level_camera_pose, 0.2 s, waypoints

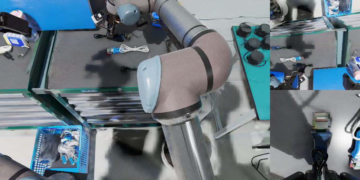R -160 725 662, -31 95 -1, 2 0 -100, 14. L -311 335 326, 7 88 48, -99 1 12, 88. Camera 751, -3 90 44, 100 4 0
R460681416469595499502500400014 L422584332507588548401501512088

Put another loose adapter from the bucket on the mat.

R460682415469595499502500400036
